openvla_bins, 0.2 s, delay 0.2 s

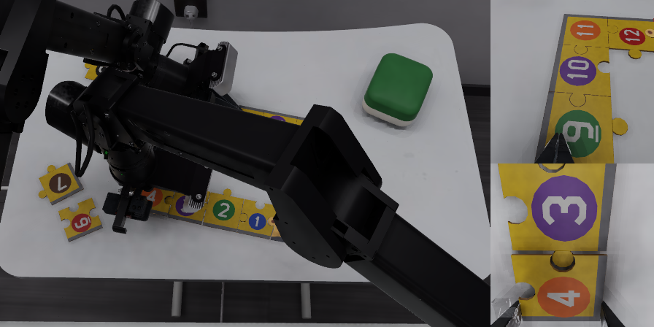R -149 41 743, -3 42 91, -21 89 -42, 52. L -18 -87 811, 83 33 45, -14 90 -40, 0. Camera 711, 2 -42 -91

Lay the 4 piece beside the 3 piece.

128 128 128 128 128 128 121 128 128 127 128 127 127 0
